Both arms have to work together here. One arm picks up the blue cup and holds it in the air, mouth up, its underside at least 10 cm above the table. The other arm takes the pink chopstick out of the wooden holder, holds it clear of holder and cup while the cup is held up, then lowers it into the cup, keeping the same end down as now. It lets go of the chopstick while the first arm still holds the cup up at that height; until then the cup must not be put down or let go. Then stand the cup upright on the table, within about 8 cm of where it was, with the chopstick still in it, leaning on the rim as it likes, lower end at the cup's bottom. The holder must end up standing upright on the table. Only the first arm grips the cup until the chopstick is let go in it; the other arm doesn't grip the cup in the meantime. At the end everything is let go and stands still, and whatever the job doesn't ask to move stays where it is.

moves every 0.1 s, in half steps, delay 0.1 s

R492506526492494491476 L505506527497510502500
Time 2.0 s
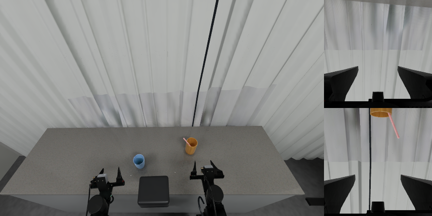C545 R554687331499507600400504498084 L426687322493506600400505493085

R485514552484488482475 L509510556491522505500
R477508561486484478486 L518518559495530508500
R476502560492484479500 L523520552503532508500
R478502549494486483500 L520520540503526508500
R480506548491486482500 L520530528503526508500
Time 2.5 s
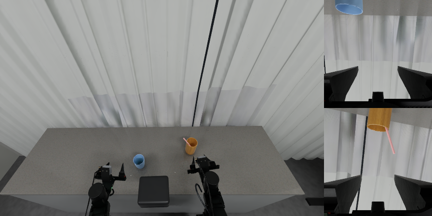C545 R551694342493524597402516489061 L429697333510518598401504510085

R478514551487486480500 L521544522501528509500
R479516546488486481500 L519542516500526507500
R479520546488486481500 L519542512501526509500
R478522551486486481500 L519552512498528508500
R481520545487486482500 L517550508498526508500
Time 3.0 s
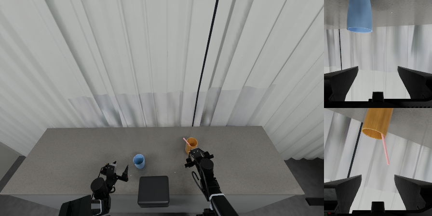C545 R546699354488537592407528476061 L434711338530525592405503530085

R482526544485486483500 L518550506498526508500
R480534548481486481500 L521560503495528508500
R480530543484486482500 L520558502495526508500
R484532538489490486500 L519560500495526508500
R486532534492494491500 L519560500493526507500
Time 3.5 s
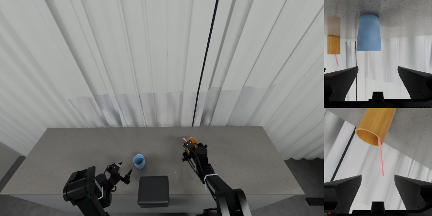C545 R542705365485550585415537463061 L438725340547531583413501549085

R488528533494496494500 L517556497491522505500
R491516527 L515542493493516504500
R494508513 L513536494497512502500
R498502504 L512532497498508501500
L512526497498506501500
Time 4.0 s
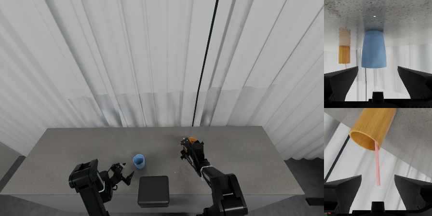C545 R541710370485554583417538460061 L441735341556536575420500560085

L509520499
L506518499498504501500
L506518499
L508520497
L508520497497502499500
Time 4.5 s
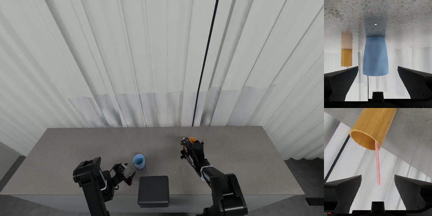C545 R540710370485553583417538460061 L442740342558537573422500562085

L503514498
L502508496
L501506494
L501506494
L501506494
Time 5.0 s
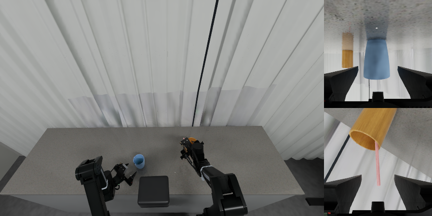C545 R540710370485553583417538460061 L443741342559536572423499563085

L500506496
L500504496
L501504497
L499502498
hold
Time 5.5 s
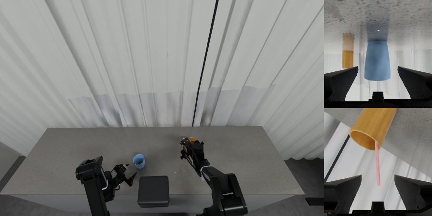C545 R540710370484553583417538460061 L443742342559537572422500563085

hold
R495512519 L517510520
R493522537 L532520541
R495516526 L526516531
R496512524 L520514528
R496514528 L523514530
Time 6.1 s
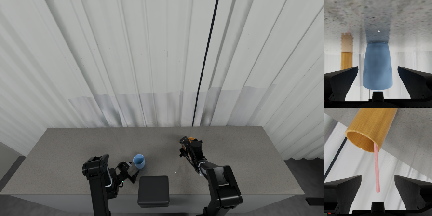C545 R539713375484554583417538459061 L448745347559537572423500563085

R495516526 L526514531
R497512521 L520512525
R497510518 L515512521
R500510514 L512510516
R499508510 L510508513
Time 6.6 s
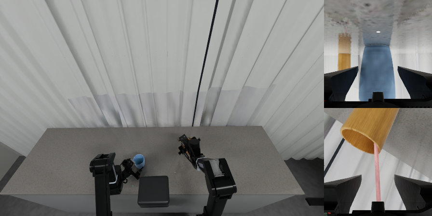C545 R538716381484553583417539459061 L453748353559537572422500563085

R498506508 L511508510
R498506508 L511508510
R498508508 L511508510
R501508509 L508508509
R500504504 L505506504
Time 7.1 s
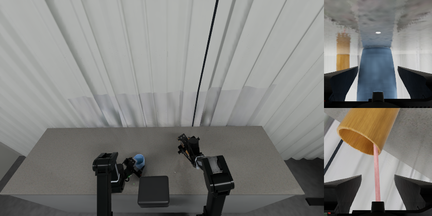C545 R538718383484553583417539459061 L455749356559537572422500563085

L503504501
L502504499
hold
hold
hold
hold
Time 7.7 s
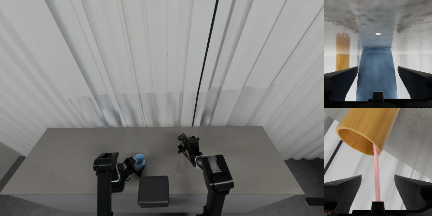C545 R538718384484553583417539460061 L455750357558537572422500563085

hold
hold
R500502500499500498460 L500500500500502500471
R500502500499500498460 L500500500500502500471
R500502500500498500460 L502500499500502500484
R499502498500498500472 L502500499500500500486
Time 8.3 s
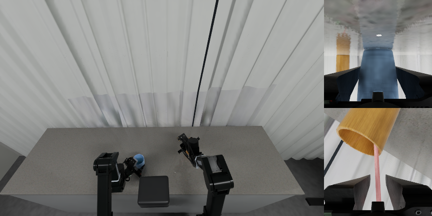C545 R538718384485553583417539460020 L456750357559537572422500563071

R497500499500498500487 L502500499500500500486
R499502498500498500494 L500498500500500500486
R499502498500500500494
R499500498500500500494
R498470501498498504494 L500476500
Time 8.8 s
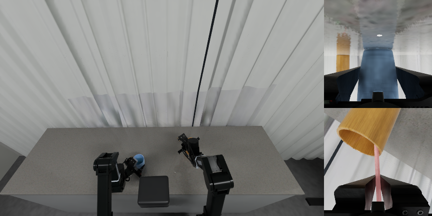C545 R538718384484553583417539460007 L456750357559537572422500563071

R496440505497496507494 L503454501
R493404507499494510494 L506428506
R494388506497494511494 L507420507
R493384504494494513494 L511418507
R495384503492492514494 L516422507
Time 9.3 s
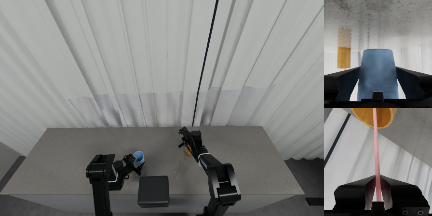C545 R536699386478552582417534456007 L457736356559538571423500564071

R488386500492492514494 L526426508
R482386497492492514494 L531430512
R470406490494494513494 L526448512
R464428484493494511494 L519464512
R460438485495494510494 L517474508
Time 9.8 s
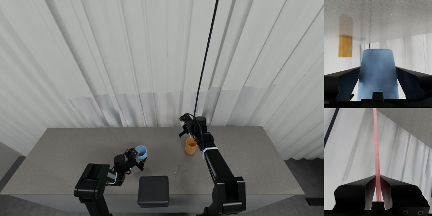C545 R532672387468552579417524450007 L463721358559538571423501564071

R472456489497496507494 L511478510
R466458486498498508494 L504484510
R453456482496498509494 L501488509
R444446478497496511494 L501488509
R464458484500498507494 L501486509
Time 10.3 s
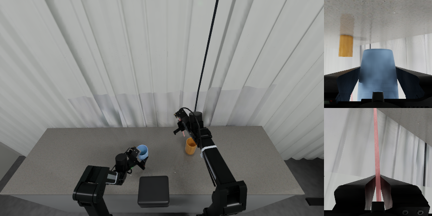C545 R522662384460552576418516445007 L465720358559540570423502564071

R462468484500500507494 L498486508
R450468479498500508494 L498488508
R437460473499496510494 L500490507
R459468483500498507494 L499492506
R459474483500500507494 L499496503
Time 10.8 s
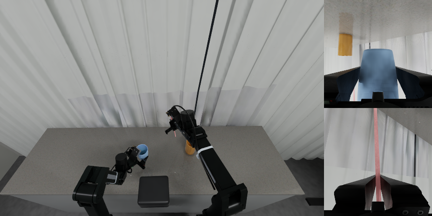C545 R509655380454550573419510442007 L465718359559539571423501563071

R447476479499500510494
R432474474497496511494
R456478482500498507494
R457486484500500507494
R445490483498500508494
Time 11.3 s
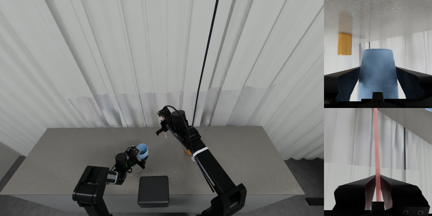C545 R496650375448548570421504439007 L465718359559538572423500563071

R430486478498496513494
R454486486501500509494
R455488488501500509494
R447490486501500509494
R440492483499498510494
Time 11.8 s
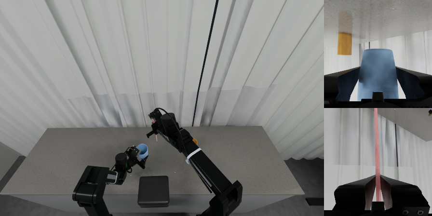C545 R482650369443546568423498436007 L465718359559538572422500563071

R450492488501500509494
R477490498501502506494
R481492500501502506494
R477492498
R474494495501500506494
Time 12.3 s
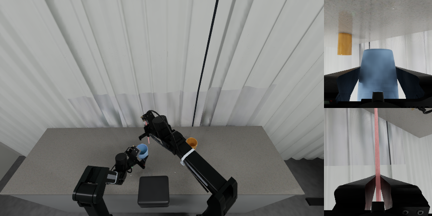C545 R473650366439545566425494434007 L465718359559538572422500563071

R482494497
R486492500
R486496500
R486496500502500503494
R487494498
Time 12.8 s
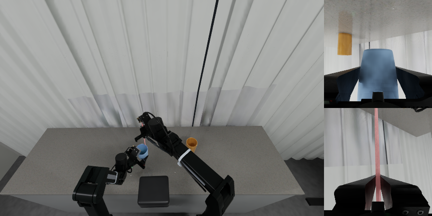C545 R468650365437544565426492433007 L465718359559538572422500563071

R487492498
R493496500
R499496503
R503492505
R500492504
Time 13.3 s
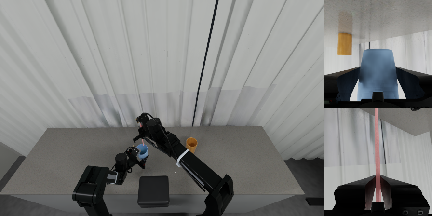C545 R466651364437543564426491433007 L465718359559538572422500563071

R500492504
R502492503
R501496502
hold
hold
hold
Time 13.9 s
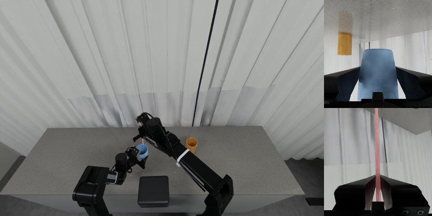C545 R466650365437542565426492434007 L465718359559538572422500563071

hold
R506524501494500506494
R511550503490500511494
R512564504488498515494
R511560507489498516494
R509558506490498518494
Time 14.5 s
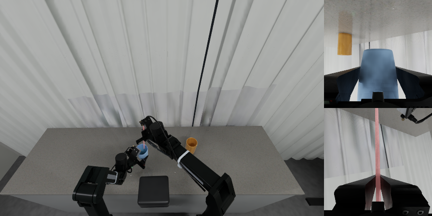C545 R468661366436544563426483435007 L465718359559538572422500563071

R506556506491498515494
R503532505495498510494
R500528504495498510494
R503534505495500510494
R503540505494500509494
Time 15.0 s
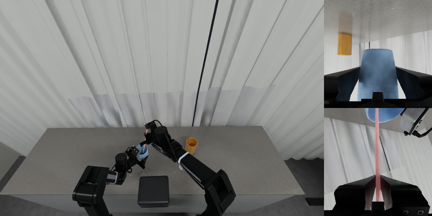C545 R470672367432541560428472437007 L465718359559538572422500563071

R502530503494498506494
R502522503496498505494
R501520502
R501518502498498504494
R501516502
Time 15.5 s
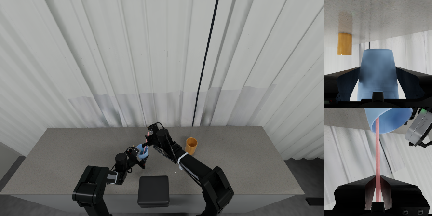C545 R471679367430541559429467438007 L465718359559538572422500563071

R501516502498498504494
R500518500495500503494
R500514500
R500508500
R500506500
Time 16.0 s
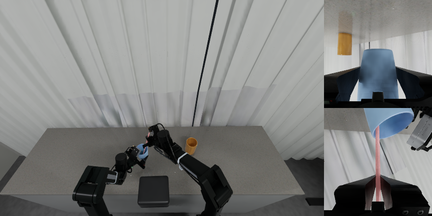C545 R471682368429540558429464439007 L465718359559538572422500563071

R502504499
R502504499
hold
hold
hold
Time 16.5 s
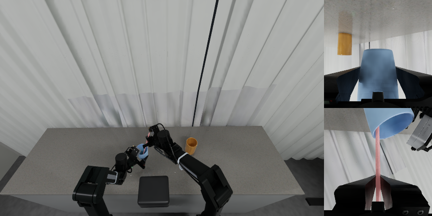C545 R471682368429540558429464439007 L465718359559538572422500563071

R500502500500498500540
R500502500500498500540
R500500500500500500540
R500500500502500499536
R500500500502500499523
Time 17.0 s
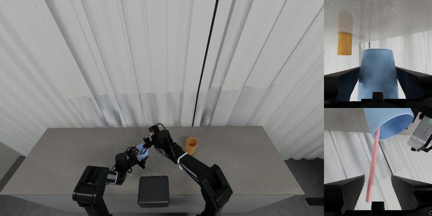C545 R472682368429540557430464439055 L465718359559538572422500563071

R500500500500500500510
hold
hold
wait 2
R518490487
R533480473
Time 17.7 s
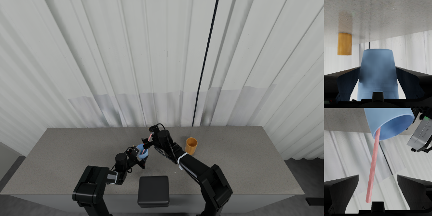C545 R472683367429541557430464439071 L465718359559538572422500563071

R544464461
R549460458
R537474468
R533474466
R540468459
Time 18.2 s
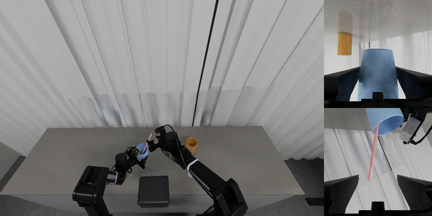C545 R481675360429539558430464439071 L465718359559538572422500563071

R532470468
R525474473 L483520496
R526476470 L469540491
R517480478 L467558488
R505492490 L472560489
